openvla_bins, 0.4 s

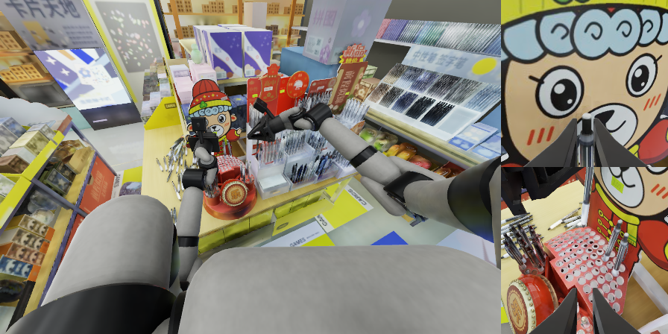R 0 -119 608, -85 29 43, 13 -69 71, 10. L -166 -143 616, -3 -75 66, 100 0 5, 11. Base. Camera 676, 2 -71 -71

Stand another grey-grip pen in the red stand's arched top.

128 128 128 128 128 128 31 144 120 138 128 128 129 0 128 128 128
